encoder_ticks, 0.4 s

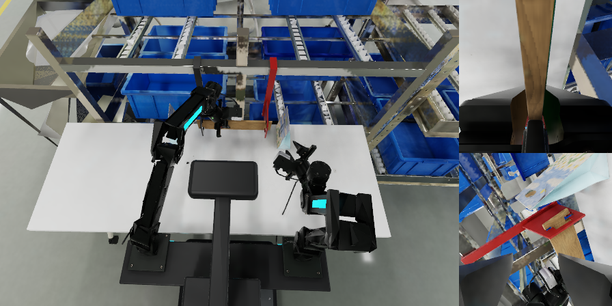R joints -5 80 9 57 -20 -69, 338 -227 189, 93 25 -26, -34 41 -85, 47. L joints -18 145 124 -53 24 70, 493 12 90, 8 -44 -89, 100 -1 9, 8. Camera -115 -28 1004, 46 3 -89, 3 -100 -1
1992,2960,2146,2699,1823,1268,47,1844,3698,3457,1443,2327,2841,8

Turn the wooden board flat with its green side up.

1992,2960,2146,2699,1823,1268,46,1836,3628,3310,1605,2287,2838,0
